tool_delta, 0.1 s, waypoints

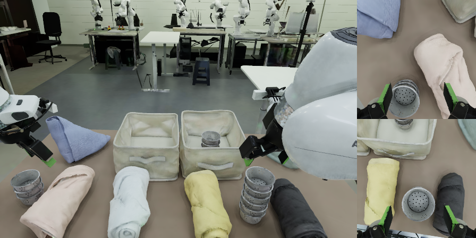R 219 356 441, -6 91 42, 99 0 14, 87. L -393 425 521, 19 94 29, 85 -1 -53, 86. Camera 562, 1 48 88, 100 -2 0

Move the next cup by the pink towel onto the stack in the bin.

R499501500 L471481497500500500501
